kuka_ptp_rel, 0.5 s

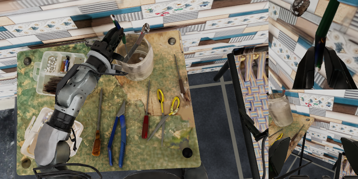R joints -8 -21 -57 -36 7 53 79, 240 -267 186, 87 41 -28, 42 -91 -5, 82. L joints -80 55 -54 19 80 -14 -2, 465 78 248, 84 -52 -16, 44 82 -37, 13. Camera 148 -9 848, 24 9 -97, -7 -99 -11

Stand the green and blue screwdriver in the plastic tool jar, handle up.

L: PTP_REL {A1 5.91, A2 -2.56, A3 -1.65, A4 3.66, A5 3.50, A6 6.77, A7 6.16}
L: GRIP(0.0)
